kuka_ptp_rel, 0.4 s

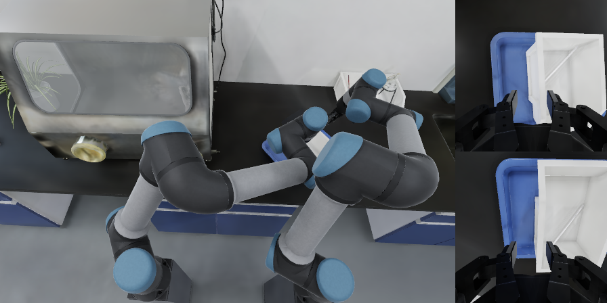R joints -206 -69 92 -116 -78 117, 643 -409 192, 13 16 -98, -61 79 5, 40. L joints -242 -59 81 -125 -74 -95, 525 -247 185, 34 -5 -94, 54 -81 24, 40. Camera -98 38 1069, 53 0 -85, 4 -100 2

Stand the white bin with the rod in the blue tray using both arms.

R: PTP_REL {A1 -0.35, A2 0.01, A3 -1.70, A4 1.76, A5 0.02, A6 -0.36}
L: PTP_REL {A1 -0.18, A2 -1.44, A3 0.60, A4 0.86, A5 0.01, A6 -0.18}
L: GRIP(40.1)
